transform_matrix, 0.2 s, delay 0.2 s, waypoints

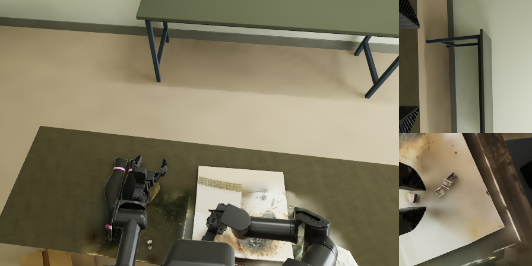R 272 -76 54, 0 0 -100, 48 88 0, 24. L 594 224 148, 96 -14 -26, -15 -99 -1, 105. Camera 27 4 1374, 50 0 -87, 0 -100 1
right matrix: -0.880 0.476 -0.003 0.272 0.476 0.880 0.005 -0.076 0.005 0.003 -1.000 0.054; gripper: 0.024
left matrix: 0.253 -0.146 0.957 0.594 -0.050 -0.989 -0.137 0.224 0.966 -0.013 -0.257 0.148; gripper: 0.105

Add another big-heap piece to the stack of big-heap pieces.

right matrix: -0.976 0.219 0.004 0.262 0.219 0.976 -0.001 -0.074 -0.004 0.000 -1.000 0.059; gripper: 0.025
